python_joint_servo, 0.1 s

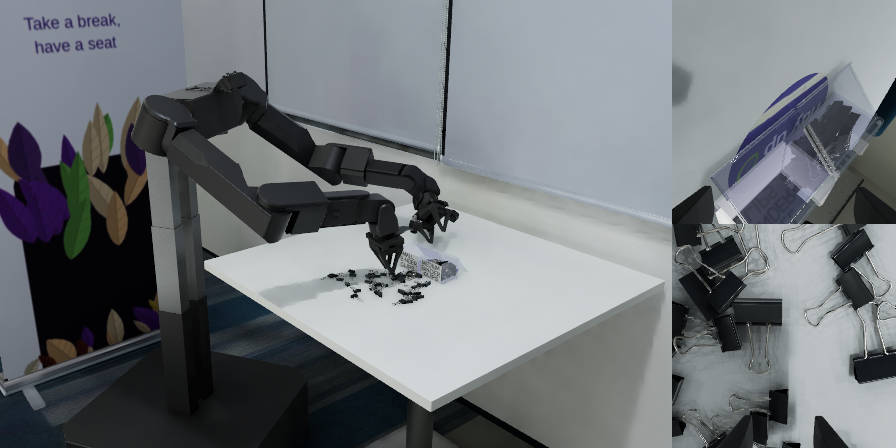R joints -63 12 80 -66 -66 -11 72, 534 -11 58, 14 13 -98, 67 -74 0, 25. L joints 45 -29 -29 49 113 35 -58, 598 263 58, 40 -72 -56, 62 -24 75, 60. Camera 987 -1670 802, -32 88 -34, 94 34 0
right.servo_j([-1.096, 0.214, 1.389, -1.160, -1.145, -0.194, 1.262])
right.gripper.move(0.025)
left.servo_j([0.786, -0.512, -0.498, 0.863, 1.974, 0.615, -1.014])
left.gripper.move(0.060)

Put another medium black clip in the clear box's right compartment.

right.servo_j([-1.093, 0.174, 1.407, -1.099, -1.150, -0.186, 1.279])
right.gripper.move(0.026)
left.gripper.move(0.061)
